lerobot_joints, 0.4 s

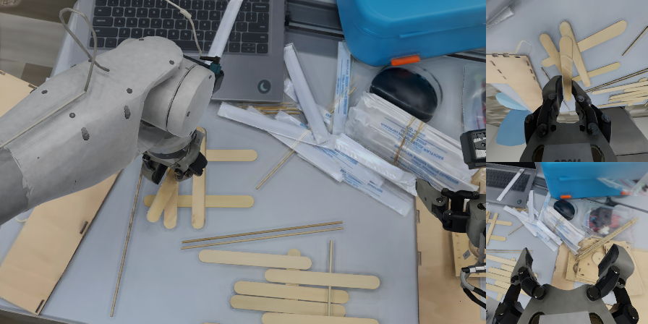R joints -99 -79 94 -128 -77 -5 66, 454 -235 144, 81 13 -58, 16 -99 0, 126. L joints 13 -74 16 -60 -10 17 -65, 491 126 43, 1 1 -100, -40 -92 -1, 15. Camera 116 29 1023, 37 1 -93, 2 -100 0
{"right_j1.pos": -99.2, "right_j2.pos": -78.8, "right_j3.pos": 93.7, "right_j4.pos": -127.8, "right_j5.pos": -77.0, "right_j6.pos": -4.7, "right_j7.pos": 66.1, "right_grip.pos": 100, "left_j1.pos": 12.5, "left_j2.pos": -73.9, "left_j3.pos": 15.7, "left_j4.pos": -60.1, "left_j5.pos": -10.0, "left_j6.pos": 17.1, "left_j7.pos": -65.1, "left_grip.pos": 12}

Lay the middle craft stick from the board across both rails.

{"right_j1.pos": -99.2, "right_j2.pos": -78.8, "right_j3.pos": 93.7, "right_j4.pos": -127.8, "right_j5.pos": -77.0, "right_j6.pos": -4.7, "right_j7.pos": 66.1, "right_grip.pos": 100, "left_j1.pos": 16.6, "left_j2.pos": -85.3, "left_j3.pos": 10.5, "left_j4.pos": -48.6, "left_j5.pos": -15.9, "left_j6.pos": 37.0, "left_j7.pos": -63.2, "left_grip.pos": 6}
